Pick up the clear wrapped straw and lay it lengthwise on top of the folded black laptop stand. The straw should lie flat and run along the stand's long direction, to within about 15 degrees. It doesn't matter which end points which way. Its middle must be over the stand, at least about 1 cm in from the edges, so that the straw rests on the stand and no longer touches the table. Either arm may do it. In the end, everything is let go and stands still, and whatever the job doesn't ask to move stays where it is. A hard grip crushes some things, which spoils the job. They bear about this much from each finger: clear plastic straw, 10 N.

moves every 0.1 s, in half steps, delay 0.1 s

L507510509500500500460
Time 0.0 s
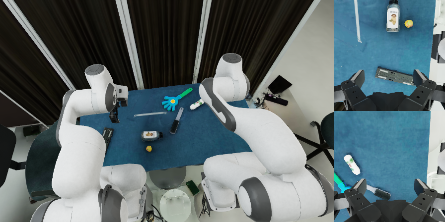C560 R558716382501600499511499401085e571632265 L432715369501600500511500401085e446633251

L515518520500500500460
L535546548500500500460
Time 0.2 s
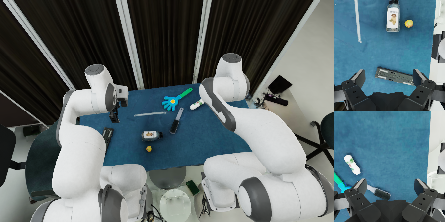C560 R558716382501600499511499401085e571632265 L432715369501600500511500401084e446633251

L556574573498500500461
L576606596496498499476
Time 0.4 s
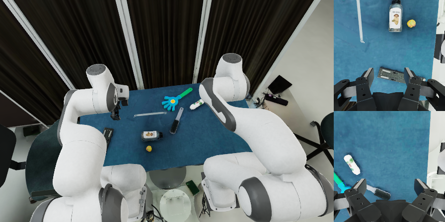C560 R558716382501600499511499401085e571632265 L433716372500600502510502401048e446632253

L589628608492498497487
L592640615492496497500
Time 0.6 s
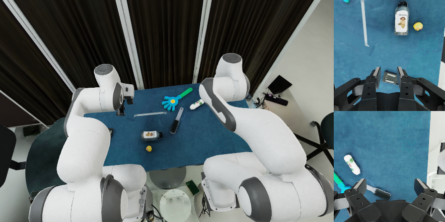C560 R558716382501600499511499401085e571632265 L437720377499600504510504401030e446630258

L591640619490496497500
L587638618492496497500
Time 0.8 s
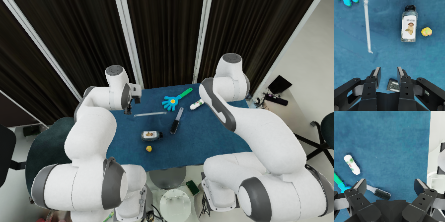C560 R558716382501600499511499401085e571632265 L444732386498600503509503400030e445626273

L585640618493496495500
L578644611494496497500
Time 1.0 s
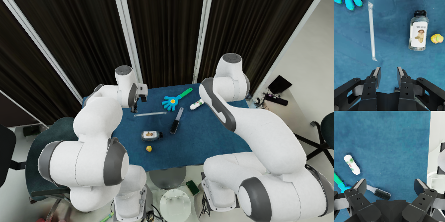C560 R558716382501600499511499401085e571632265 L450741394499600503509503400030e445624286

L571648604494496497500
L556638585494496499500
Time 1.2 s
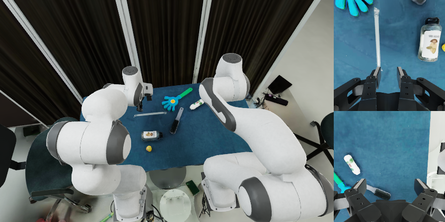C560 R558716382501600499511499401085e571632265 L456751401500600502510502401030e445625300

L546628570
L531598549
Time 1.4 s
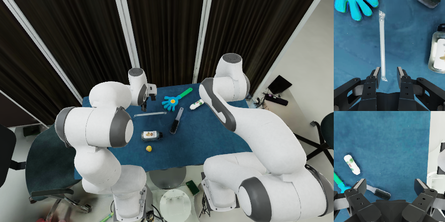C560 R558716382501600499511499401085e571632265 L459758406500600501510501401030e445627310

L519570535
L511540522
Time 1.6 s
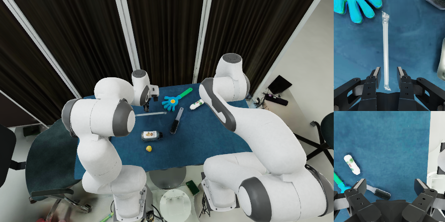C560 R558716382501600499511499401085e571632265 L462767409501600500510500401030e445630320

L506518515
L503508509
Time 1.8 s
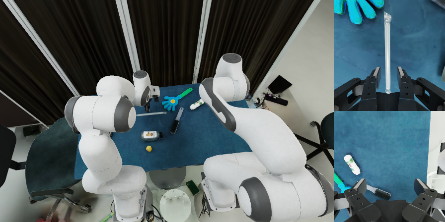C560 R558716382501600499511499401085e571632265 L463771411501600499511499401030e445632324

L503506507
L501508504
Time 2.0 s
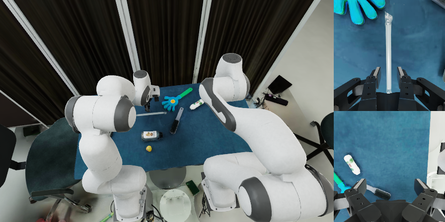C560 R558716382501600499511499401085e571632265 L463771412501600500511500401030e445633324

L501508504
L502508502
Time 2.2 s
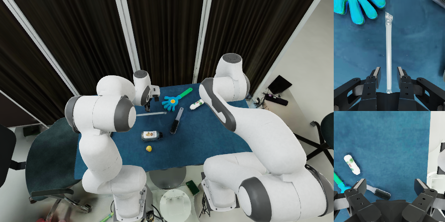C560 R558716382501600499511499401085e571632265 L463771412501600500511500401030e445633324

L501508504
L499508504
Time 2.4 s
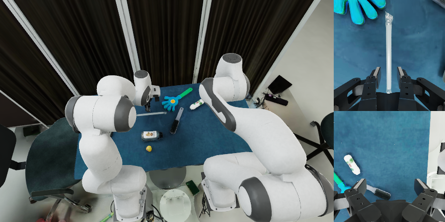C560 R558716382501600499511499401085e571632265 L463771412500600500511500401030e445633324

L499506504
L497504504
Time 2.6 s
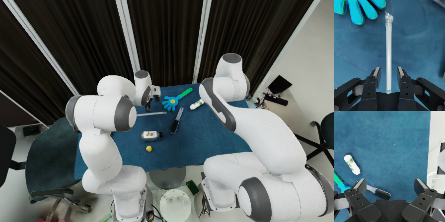C560 R558716382501600499511499401085e571632265 L463771412500600500511500401030e445633325

hold
hold
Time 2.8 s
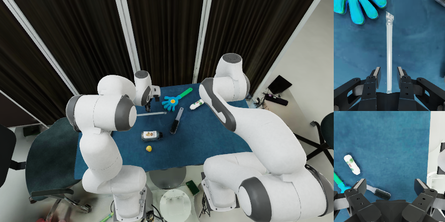C560 R558716382501600499511499401085e571632265 L463772412500600500512500401030e445633325

hold
hold
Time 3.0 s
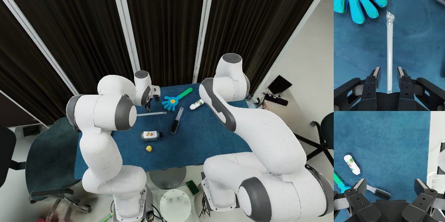C560 R558716382501600499511499401085e571632265 L463772412500600500511500401030e445633326

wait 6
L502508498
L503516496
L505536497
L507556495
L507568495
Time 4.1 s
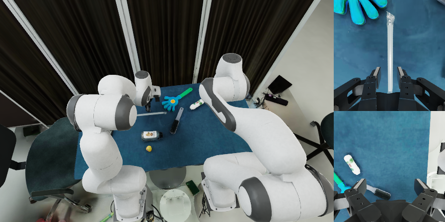C560 R558716382501600499511499401085e571632265 L464773413500600500511500401030e445634327

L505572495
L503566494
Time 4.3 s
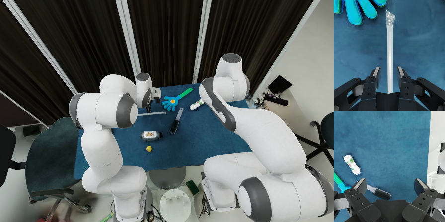C560 R558716382501600499511499401085e571632265 L464776412500600500511500401030e446635329

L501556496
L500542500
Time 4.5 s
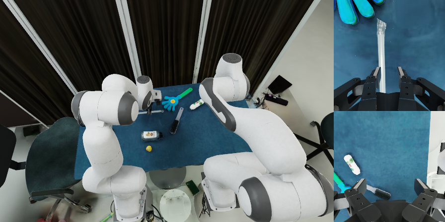C560 R558716382501600499511499401085e571632265 L464782412500600500511500401030e446637333

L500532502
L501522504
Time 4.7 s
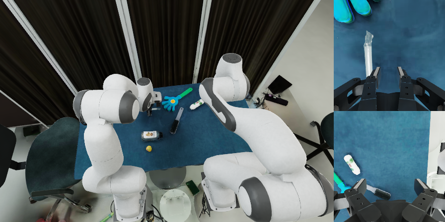C560 R558716382501600499511499401085e571632265 L464786411500600500511500401030e446639335

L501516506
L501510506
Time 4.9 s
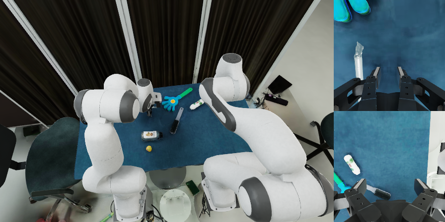C560 R558716382501600499511499401085e571632265 L464787411500600500511500401030e446639336

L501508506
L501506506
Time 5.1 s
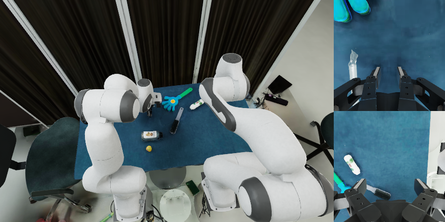C560 R558716382501600499511499401085e571632265 L464787411500600500511500401030e446640336

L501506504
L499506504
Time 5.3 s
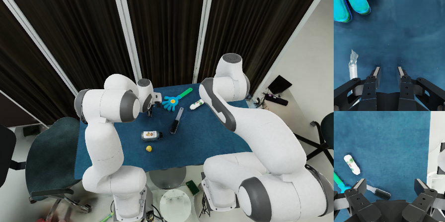C560 R558716382501600499511499401085e571632265 L464787411500600500511500401030e446640336

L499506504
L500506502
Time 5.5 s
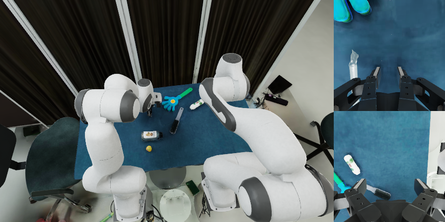C560 R558716382501600499511499401085e571632265 L464788411500600500511500401030e446640336

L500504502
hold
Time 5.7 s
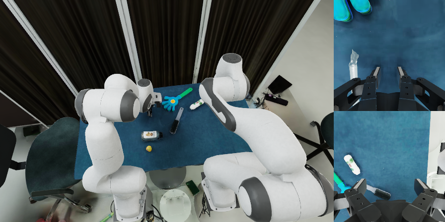C560 R558716382501600499511499401085e571632265 L464788412500600500511500401030e446640337

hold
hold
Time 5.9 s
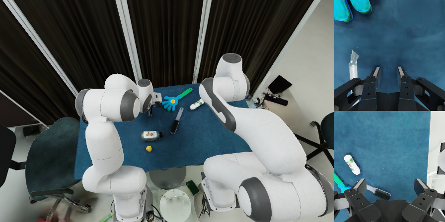C560 R558716382501600499511499401085e571632265 L464788412500600500511500401030e446641337

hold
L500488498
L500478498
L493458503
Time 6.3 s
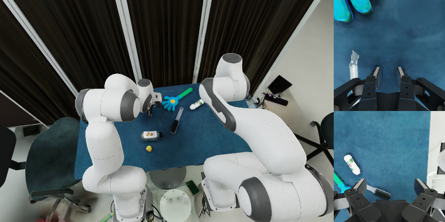C560 R558716382501600499511499401085e571632265 L464788412500600500511500401030e446641337

L487440504
L468442513
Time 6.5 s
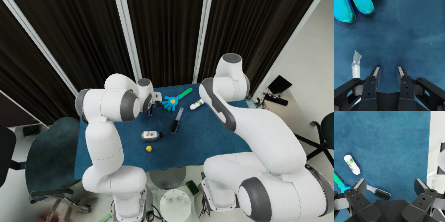C560 R558716382501600499511499401085e571632265 L464787413500600500512500401030e446640337

L448450521498502500500
L433464528498504500500
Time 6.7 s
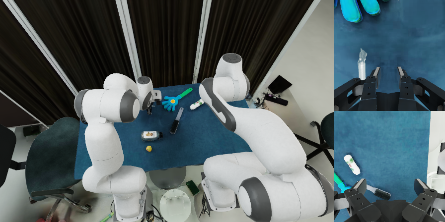C560 R558716382501600499511499401085e571632265 L463784415500600501512501401030e446640336

L426476531498508500500
L426484533496508497500
